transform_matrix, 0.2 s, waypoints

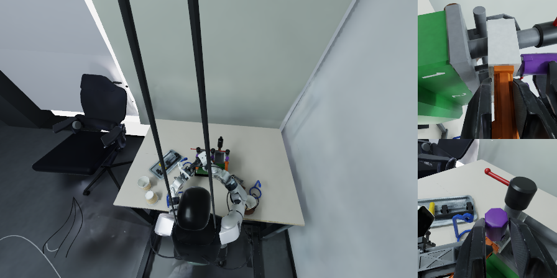R 381 46 232, 72 63 -29, 68 -72 13, 20. L 374 51 186, 81 -57 17, -23 -4 97, 17. Camera -124 -46 1026, 63 4 -77, 9 -100 2
right matrix: 0.129 0.679 0.722 0.381 0.291 -0.723 0.627 0.046 0.948 0.129 -0.291 0.232; gripper: 0.020
left matrix: 0.543 -0.227 0.808 0.374 0.824 -0.040 -0.565 0.051 0.161 0.973 0.166 0.186; gripper: 0.017

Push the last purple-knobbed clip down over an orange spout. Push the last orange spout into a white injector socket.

right matrix: 0.134 0.681 0.720 0.383 0.289 -0.722 0.629 0.045 0.948 0.124 -0.294 0.226; gripper: 0.000
left matrix: 0.538 -0.228 0.812 0.374 0.828 -0.040 -0.560 0.051 0.160 0.973 0.167 0.186; gripper: 0.000
